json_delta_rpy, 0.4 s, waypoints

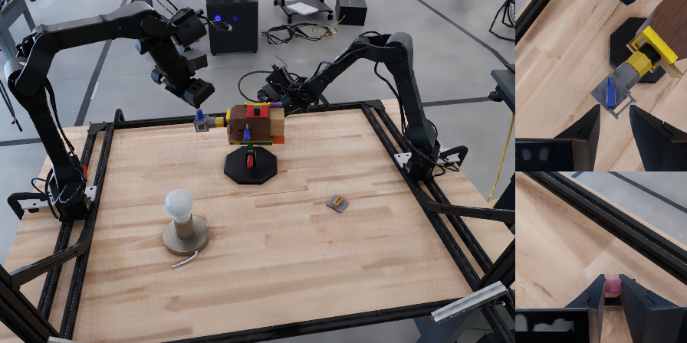R 318 -70 30, 54 46 -71, 64 -76 0, 11. L 142 140 224, 16 -30 -94, -81 -58 5, 23. Camera -659 95 726, 72 -11 -69, -15 -99 0

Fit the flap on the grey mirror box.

{"right": {"position": {"x": -0.8, "y": -0.9, "z": 5.1}, "rotation": {"roll": -0.3, "pitch": 0.1, "yaw": 0.1}, "grip": 0.00}, "left": {"position": {"x": -2.7, "y": 9.2, "z": 7.9}, "rotation": {"roll": -0.1, "pitch": -0.1, "yaw": 0.1}, "grip": 0.30}}
